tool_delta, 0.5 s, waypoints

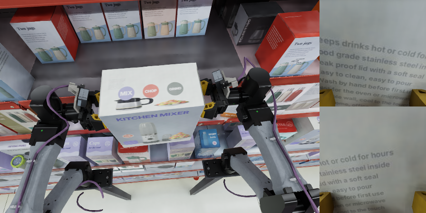R 106 489 317, -100 0 -7, -7 8 99, 68. L -164 499 288, 100 1 8, 8 -11 -99, 65. Camera 840, -1 86 51, 100 2 0

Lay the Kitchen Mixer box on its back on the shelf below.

R458487508504502470499 L462508502498503524501
